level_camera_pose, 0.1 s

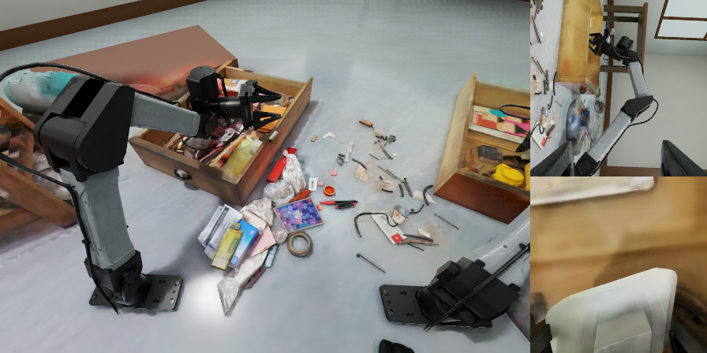R 770 497 445, 26 91 33, 77 1 -63, 66. L 12 336 493, 100 2 0, 2 -100 6, 55. Camera 555, -4 79 61, 100 5 0
R693624361526591533577501437066 L503584373600502500502400506055

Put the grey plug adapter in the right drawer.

R692629363526591532578500437025 L503584373600502500502400506054
